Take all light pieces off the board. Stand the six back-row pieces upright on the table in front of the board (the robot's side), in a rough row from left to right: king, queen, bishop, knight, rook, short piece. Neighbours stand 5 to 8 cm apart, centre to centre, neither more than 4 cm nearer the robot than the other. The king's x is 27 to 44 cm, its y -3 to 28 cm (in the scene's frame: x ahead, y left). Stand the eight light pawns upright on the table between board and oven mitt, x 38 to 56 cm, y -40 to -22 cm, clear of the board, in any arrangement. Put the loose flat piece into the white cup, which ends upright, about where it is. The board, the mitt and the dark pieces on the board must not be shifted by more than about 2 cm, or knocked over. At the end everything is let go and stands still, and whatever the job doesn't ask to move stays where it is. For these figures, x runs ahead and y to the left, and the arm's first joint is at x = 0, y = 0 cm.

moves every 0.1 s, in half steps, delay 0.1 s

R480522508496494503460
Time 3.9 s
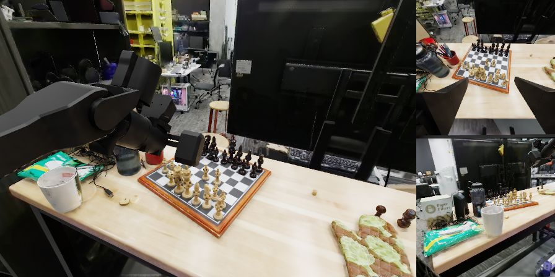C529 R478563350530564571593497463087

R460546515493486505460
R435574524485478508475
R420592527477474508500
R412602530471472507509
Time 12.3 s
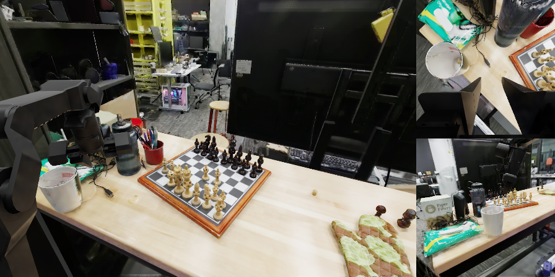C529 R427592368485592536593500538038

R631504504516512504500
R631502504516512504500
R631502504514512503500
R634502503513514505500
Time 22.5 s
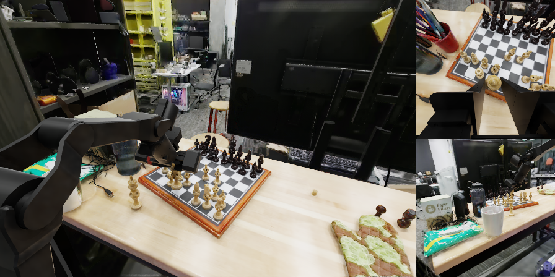C529 R472600379515582556597499475023

R441522432499486502490
R424524417500482500490
R431534425500482500490
R445538441500486500490
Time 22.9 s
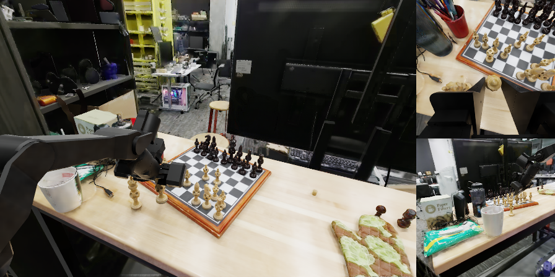C529 R459604365509582557599499486023

R471538469500492500490
R487536486
R497526496
R498522499
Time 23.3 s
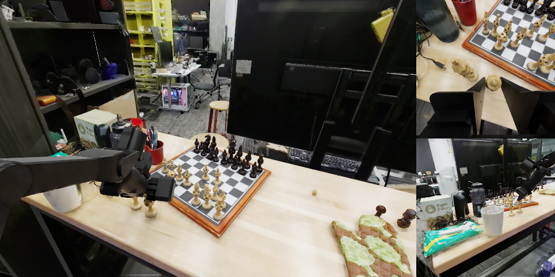C529 R455611360507582557599499489023

R500510500500500500516
R500504500500500500516
R498504499497500501515
hold
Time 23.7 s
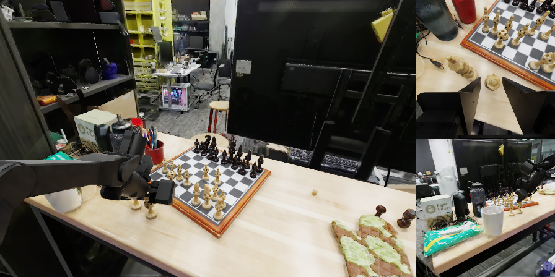C529 R455612360507582557599499489039

hold
hold
hold
R499476486
R498450474
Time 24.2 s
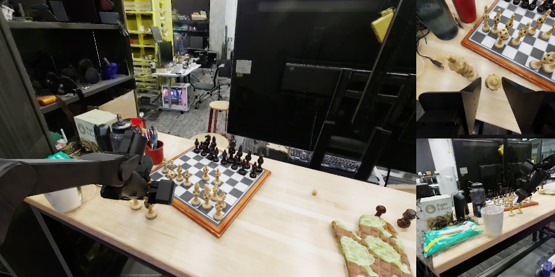C529 R455611359507582557599499489038

R514444474502506501500
R531454480500512500500
R574478485500524500490
R607492487500534500490
